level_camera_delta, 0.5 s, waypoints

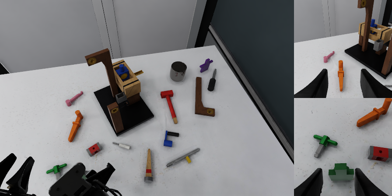R -189 535 105, -58 63 52, 67 1 74, 35. L -297 426 121, 15 20 97, 99 0 -16, 40. Camera 646, 0 81 58, 100 0 0

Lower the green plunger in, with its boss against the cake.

R502516497500500498501 L500500500500500500499
